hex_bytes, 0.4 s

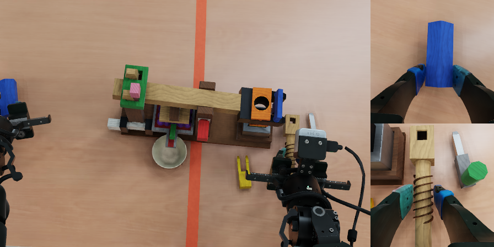R 182 880 209, 2 70 71, 99 6 -9, 20. L -311 877 291, -10 76 64, 99 0 16, 27. Camera 914, 0 96 29, 100 0 0

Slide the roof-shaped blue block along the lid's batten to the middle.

7FD80180180F8057FEFFF8047FC7F67F080F811FFF
